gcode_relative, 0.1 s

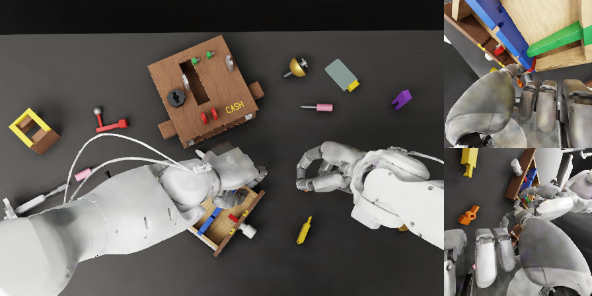R 405 -166 79, -21 67 -71, -69 41 59, 0, tips -42 -88 187, -40 -93 186, -23 -75 100, -5 -78 94, 15 -85 83. L 401 -76 32, -17 -20 -97, 78 -62 0, 4, tips -36 90 189, -36 101 188, -17 77 102, 2 78 96, 21 80 84. Camera 260 -6 1026, 23 -3 -97, -11 -99 0

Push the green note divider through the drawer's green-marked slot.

T2 G91 G1 X-1.6 Y-0.8 Z0.3 A0.0 B-0.1 C-1.2 S0.0
